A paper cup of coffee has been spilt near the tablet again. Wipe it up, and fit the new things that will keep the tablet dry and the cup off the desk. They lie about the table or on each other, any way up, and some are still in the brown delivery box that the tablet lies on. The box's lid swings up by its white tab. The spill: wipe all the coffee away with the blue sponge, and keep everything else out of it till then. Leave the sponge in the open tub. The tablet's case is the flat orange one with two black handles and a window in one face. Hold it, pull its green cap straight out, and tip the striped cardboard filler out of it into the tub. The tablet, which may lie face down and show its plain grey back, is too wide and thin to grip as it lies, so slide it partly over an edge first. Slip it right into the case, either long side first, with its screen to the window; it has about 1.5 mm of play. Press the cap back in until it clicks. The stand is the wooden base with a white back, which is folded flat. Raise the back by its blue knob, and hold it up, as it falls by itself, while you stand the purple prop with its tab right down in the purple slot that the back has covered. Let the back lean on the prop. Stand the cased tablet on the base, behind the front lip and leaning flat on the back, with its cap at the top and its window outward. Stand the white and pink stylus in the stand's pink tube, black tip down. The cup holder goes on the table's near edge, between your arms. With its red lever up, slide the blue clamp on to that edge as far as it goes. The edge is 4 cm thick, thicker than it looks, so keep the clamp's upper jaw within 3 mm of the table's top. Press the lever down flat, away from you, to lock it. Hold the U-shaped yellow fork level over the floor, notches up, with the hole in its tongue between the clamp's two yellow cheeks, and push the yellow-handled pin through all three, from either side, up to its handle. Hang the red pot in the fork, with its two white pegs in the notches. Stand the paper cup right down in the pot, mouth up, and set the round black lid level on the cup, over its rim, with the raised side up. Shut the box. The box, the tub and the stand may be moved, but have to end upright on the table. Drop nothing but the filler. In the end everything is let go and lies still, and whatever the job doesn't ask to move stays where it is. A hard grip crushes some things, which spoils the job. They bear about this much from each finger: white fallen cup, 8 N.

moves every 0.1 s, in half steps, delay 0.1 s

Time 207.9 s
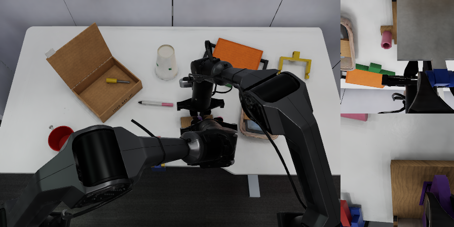C567 R523706329496597474600506506012 L520676318492588547401497490028

R497518505503498500490
R497520505
R495520507
R497522505
R496524504
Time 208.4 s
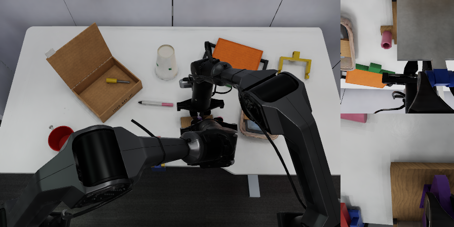C567 R523707329496597474600506506012 L520676318492588547401497490028

R497516503
R500508500499500499490
R499504501
R499506501
R499506501
R499504501
R499506501
R499506501
R499506501
R499506501
R499506501
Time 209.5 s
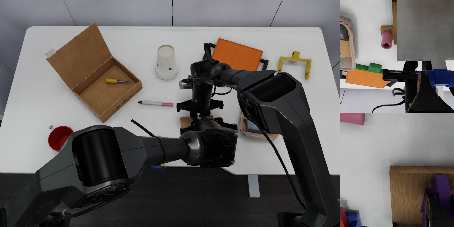C567 R523709329496597474600506506012 L520676318492588547401497490028

R499504501
R499504501
hold
hold
R499504501501500501517
R499504501501500501517
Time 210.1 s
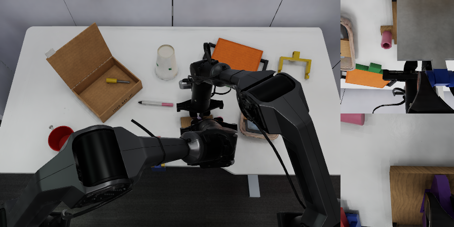C567 R523709329497596474600505507013 L520676318492588547401497490028

R500504500500500500512
hold
hold
hold
R504474507
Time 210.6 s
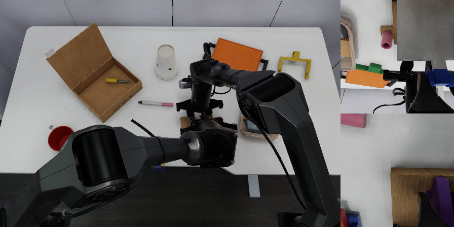C567 R523709330496597474600506507027 L520676318492588547401497490028

R505446517501500499500
R507430523
R506416527
R508414527
R512436519
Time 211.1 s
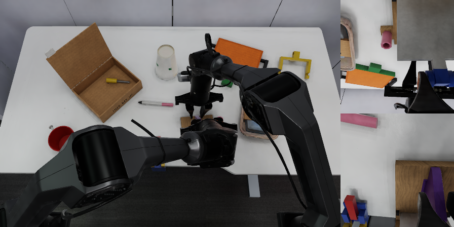C567 R522700332496596474600506507027 L520676318492588547401497490028

R511468506 L502504514
R507494496500500500500 L503508527501502499500
R507500496 L502512533
R506498497 L502512533
R506496500 L503512530
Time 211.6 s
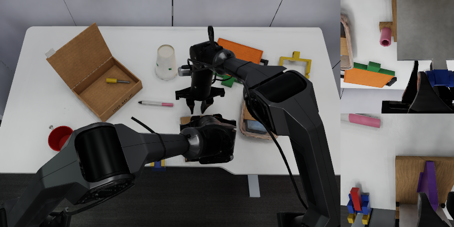C567 R522695333496596474600506507027 L520678321492587548401496490028

R506496500 L503512527
R506496500 L503508521
R506496500 L503508519
R506496500 L503508516
R506496500 L503508519
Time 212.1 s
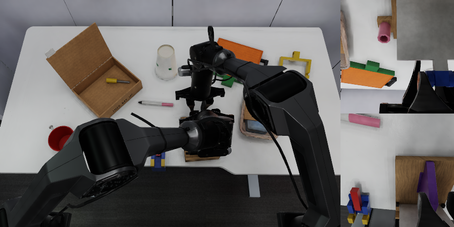C567 R522695333496596474600506507027 L520680326492587548401496490028

R504494502 L504506513
R503494503 L501502504
R503496503 L500500497500500500500
R503498503
R503498503
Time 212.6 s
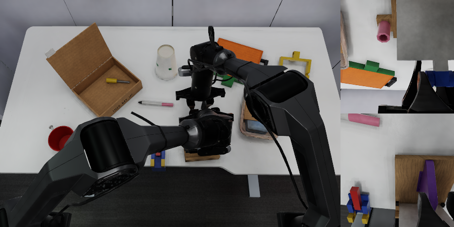C567 R522695333496596474600506507027 L520680326492588548401496490028

R503498503
R503498503
R503498503
R503498503
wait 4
R491480514505490509500 L500500500500500500518
R480462526509482519500 L500500500500500500518
R471450534513470526500 L501500499500500500511
R467446538515464529500 L503498500
R466450534514464528500 L504472483
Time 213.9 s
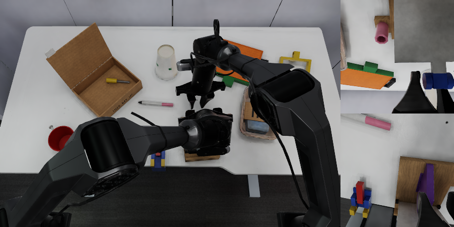C567 R521690337490597478597514518027 L519681326491588547401495490045

R470456530514468525500 L505446466499502499500
R473464524513472521500 L506432459
R476466521512474519500 L486430469496498498481
R475466523513476518500 L459438481494494500481
R476466524513476518500 L437444489493492504490
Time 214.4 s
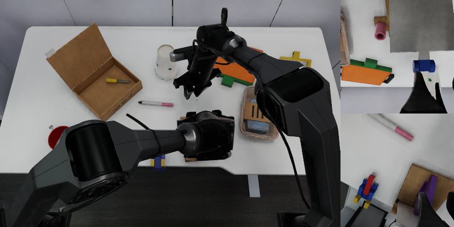C567 R516683343480596483588525539027 L517672321490588547401494490032

R479472519511482515500 L448456496496492501500
R479472519511482515500 L445460498496492501500
R478470520513480515500 L438460499494490500500
R476466524515476516500 L425456497493490501500
R479470519512482513500 L445464498494490500500
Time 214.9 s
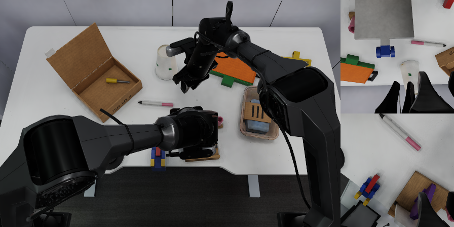C567 R513679346473595486579530553027 L504664320484589543402489485027

R479470519512482513500 L445464498496490498500
R479468519513480515500 L438462497495490497500
R476464521515476516500 L427458496495488497500
R481470517512482513500 L445466498496490496500
R481470517514482512500 L444466497496488496500
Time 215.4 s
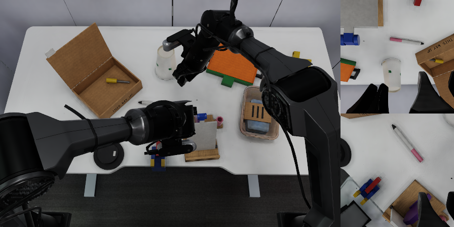C567 R510674351467594490568531566027 L490657319480590539403487479027

R479468519515480514500 L439462495497488494500
R476464521516476515500 L428456495497486494500
R481470517514482512500 L446466497497488494500
R479470516514482512500 L444466497497486494500
R479470516515480514500 L438464497498484491500
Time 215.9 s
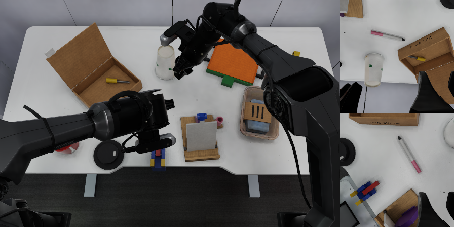C567 R507669354461592493557530577027 L477651318478591536405488472027

R476464519518476514500 L428460495499482490500
R481470515514482512500 L446468497500486492500
R482470516515480511500 L445472498500482492500
R481472517516478512500 L438472502499478490500
R479470519518476514500 L428468503499474490500
